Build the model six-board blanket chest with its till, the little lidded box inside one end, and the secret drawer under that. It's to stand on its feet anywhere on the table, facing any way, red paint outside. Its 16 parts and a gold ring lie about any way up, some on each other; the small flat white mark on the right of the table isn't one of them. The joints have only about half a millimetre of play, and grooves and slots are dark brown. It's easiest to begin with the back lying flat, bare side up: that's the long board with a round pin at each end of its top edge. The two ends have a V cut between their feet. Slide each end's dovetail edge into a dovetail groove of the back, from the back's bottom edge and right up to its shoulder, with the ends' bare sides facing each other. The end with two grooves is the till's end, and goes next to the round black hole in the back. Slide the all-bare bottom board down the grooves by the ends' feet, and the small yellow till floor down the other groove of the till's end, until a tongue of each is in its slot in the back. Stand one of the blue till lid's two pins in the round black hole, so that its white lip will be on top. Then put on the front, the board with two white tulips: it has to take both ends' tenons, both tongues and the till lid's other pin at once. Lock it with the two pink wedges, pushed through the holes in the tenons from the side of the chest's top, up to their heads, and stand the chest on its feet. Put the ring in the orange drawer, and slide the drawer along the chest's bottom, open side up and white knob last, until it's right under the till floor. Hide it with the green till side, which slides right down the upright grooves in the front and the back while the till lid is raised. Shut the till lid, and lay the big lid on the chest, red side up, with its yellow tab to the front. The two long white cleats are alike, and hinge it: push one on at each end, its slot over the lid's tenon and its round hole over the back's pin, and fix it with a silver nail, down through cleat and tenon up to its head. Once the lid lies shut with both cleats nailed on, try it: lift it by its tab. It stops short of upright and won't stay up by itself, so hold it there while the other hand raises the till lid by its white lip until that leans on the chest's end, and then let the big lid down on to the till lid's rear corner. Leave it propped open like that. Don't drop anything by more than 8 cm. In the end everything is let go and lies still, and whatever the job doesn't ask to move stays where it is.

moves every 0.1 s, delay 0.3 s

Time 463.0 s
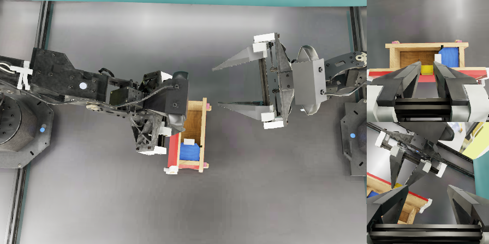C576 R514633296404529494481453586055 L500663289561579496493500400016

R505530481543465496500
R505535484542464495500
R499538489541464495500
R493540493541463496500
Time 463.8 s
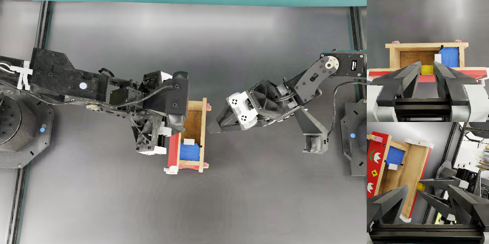C576 R516649281427558464448418474055 L500663289561579496493500400016

R481546501528464496500
R485543502523469496500
R488534499515481497500
R490527496507490499500
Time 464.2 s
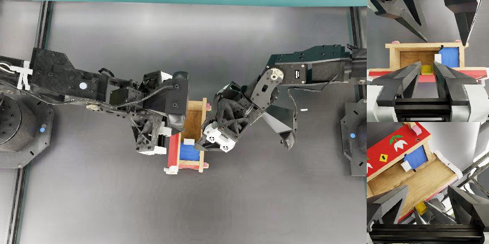C576 R508666280450578463479448417055 L500663289561579496493500400016

R494517496503496499500
R497509499
R498504500
R499503500
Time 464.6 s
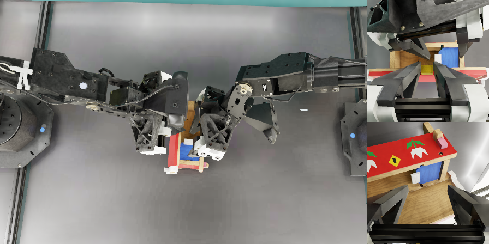C576 R504676280460585467497462407055 L500663289561579496493500400016

R499504500
R499504500
R499503500
L500502500
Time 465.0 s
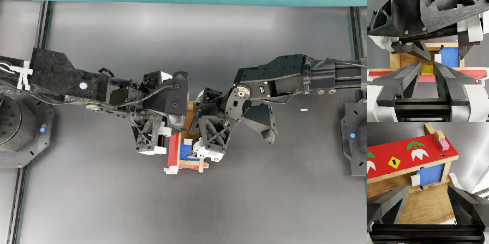C576 R504677279460585467497463407055 L500663289561579496493500400016

hold
hold
hold
hold
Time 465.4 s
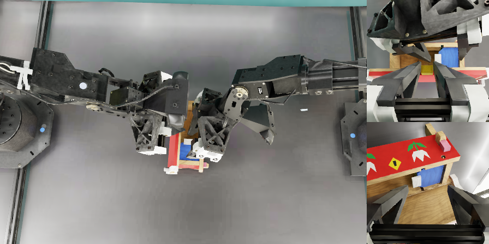C576 R504678279460586467498463407055 L500663289561579496493500400016

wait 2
R499503499
R498505497
R497507496
R496507496
R497505497
R497505497
R497505497
R498505497
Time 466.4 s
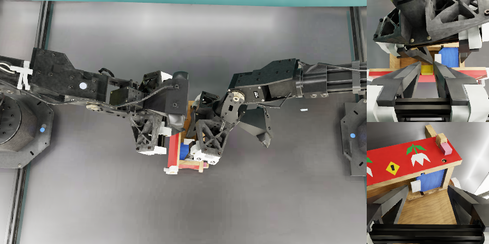C576 R503681278461586467497463407055 L500663289561579496493500400016

R498502497
R499502497
R499501497
hold
